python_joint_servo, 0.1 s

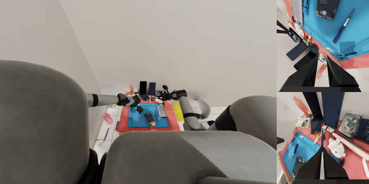R joints 1 10 4 -100 -10 57 -55, 570 -148 84, 42 60 -68, 47 -79 -41, 5. L joints -48 41 -81 -91 -47 3 -21, 498 62 99, 43 -38 -82, -39 74 -54, 26. Torso joints 263. Base. Camera 64 61 674, 71 0 -71, 0 -100 0
right.servo_j([0.016, 0.169, 0.064, -1.747, -0.170, 0.995, -0.959])
right.gripper.move(0.005)
left.servo_j([-0.830, 0.710, -1.419, -1.582, -0.824, 0.047, -0.374])
left.gripper.move(0.026)
torso.move(0.263)
base.move(0.000, 0.000, 0.000)

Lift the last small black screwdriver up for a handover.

right.servo_j([-0.006, 0.146, 0.078, -1.694, -0.211, 0.943, -0.887])
right.gripper.move(0.000)
left.servo_j([-0.856, 0.691, -1.424, -1.530, -0.869, -0.043, -0.395])
